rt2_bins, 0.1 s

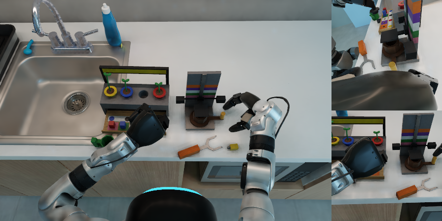R 389 -168 46, -18 86 -48, 96 5 -27, 91, tips -44 28 119, -48 130 116, -61 44 48. L 337 79 106, 63 11 -77, 26 -96 7, 15, tips 37 77 120, 38 97 115, 60 45 47. Camera 2 -2 722, 51 4 -86, 5 -100 -2

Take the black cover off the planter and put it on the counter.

0 128 128 128 128 128 128 0 128 128 128 128 128 128 128 128 128 123 125 123 130 127 128 254 128 128 128 128 128 128 128 128 128
